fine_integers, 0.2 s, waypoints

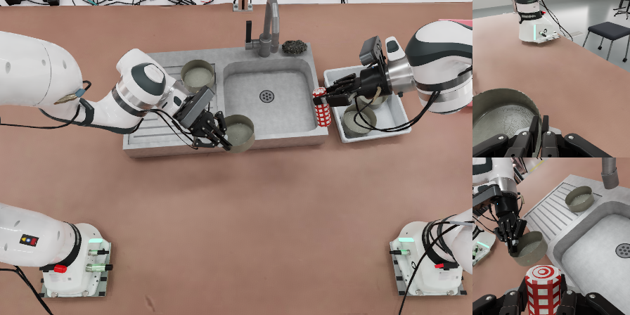R 359 -186 300, 7 81 -59, 80 -40 -45, 38. L 267 66 190, -46 -71 -54, -84 55 -1, 9. Camera -99 33 1037, 36 1 -93, 0 -100 -1
35894,-18561,30004,-20426,-9712,-5849,3845,26712,6573,19026,10400,-19352,5784,902

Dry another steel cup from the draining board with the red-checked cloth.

37614,-22055,28604,-22012,-8892,-4999,0,28083,1501,18771,10889,-19479,5837,0
